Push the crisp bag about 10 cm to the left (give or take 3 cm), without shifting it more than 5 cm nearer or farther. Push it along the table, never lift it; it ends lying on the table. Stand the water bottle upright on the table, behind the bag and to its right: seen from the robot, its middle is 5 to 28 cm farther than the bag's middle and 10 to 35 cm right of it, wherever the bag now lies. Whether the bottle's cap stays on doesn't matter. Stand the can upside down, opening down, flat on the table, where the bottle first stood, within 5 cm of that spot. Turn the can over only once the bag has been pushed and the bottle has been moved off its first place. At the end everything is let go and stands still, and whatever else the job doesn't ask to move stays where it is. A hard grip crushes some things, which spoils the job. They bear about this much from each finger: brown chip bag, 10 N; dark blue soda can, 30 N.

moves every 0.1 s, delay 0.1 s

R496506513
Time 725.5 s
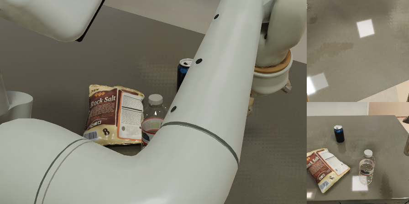C531 R552603406507593535420527446164e483569318

R492512526499499500500
R488515533498498501500
R493510521
R493511521498498500500
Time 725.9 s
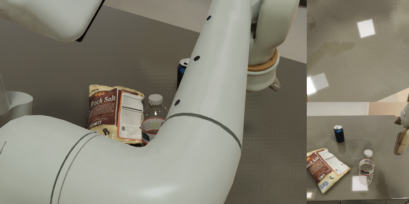C531 R549607415507594534421526445164e485569321

R491513526
R486516534498498501500
R492510519
R491511520498498501500
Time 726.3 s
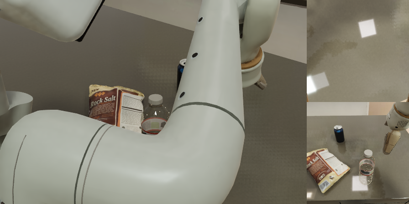C531 R545612425506595532421524443164e489570326

R488513525498498500500
R483516532498497501500
R490509519
R488510518498498501500
